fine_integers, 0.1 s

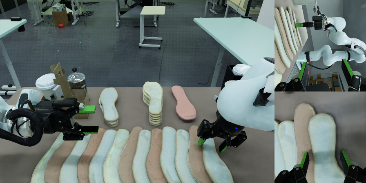R 376 -237 24, 12 24 -96, -15 -96 -25, 72. L 334 131 184, 0 -100 0, -4 0 100, 75. Camera -81 16 562, 83 0 -56, -1 -100 0
37558,-23666,2419,-28781,2350,-1416,7183,33412,13089,18368,15728,-318,350,7514

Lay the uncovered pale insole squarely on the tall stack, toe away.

37735,-23562,1967,-28708,2350,-1413,3209,33412,13086,18371,15735,-315,363,7554
